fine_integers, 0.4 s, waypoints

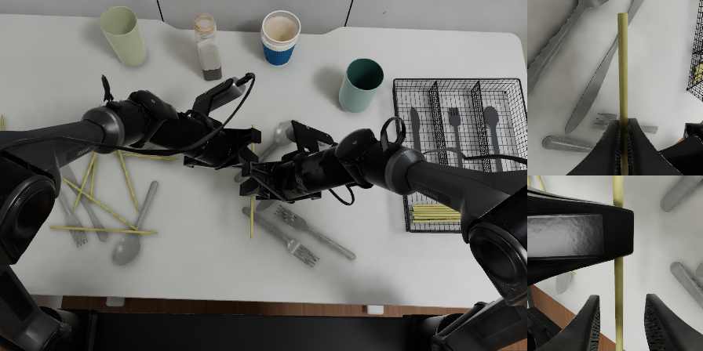R 234 3 105, 0 68 -74, -2 -74 -68, 28. L 287 11 110, 1 -69 -73, 1 -73 69, 4. Camera -1 -1 845, 33 -1 -94, 1 -100 2
23356,276,10484,-23970,191,48,2799,28657,1123,11002,23855,106,33,372

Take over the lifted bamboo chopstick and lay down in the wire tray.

23562,548,10682,-23926,-65,20,0,28657,1125,11001,23854,133,83,0
